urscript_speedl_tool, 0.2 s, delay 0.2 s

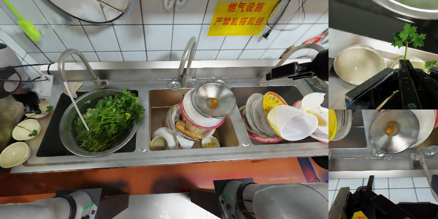R 384 303 302, -5 86 51, -100 -1 -7, 88. L -615 591 316, -26 95 -16, 37 -5 -93, 5. Camera 937, 3 87 50, 100 -3 0

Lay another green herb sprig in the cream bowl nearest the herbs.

speedl(in_tool([0.000, 0.000, 0.000, 0.00, 0.00, 0.00]), a=5) # right
rq_move(0) # right
speedl(in_tool([-0.005, -0.011, 0.003, 0.00, 0.00, 0.00]), a=5) # left
rq_move(243) # left
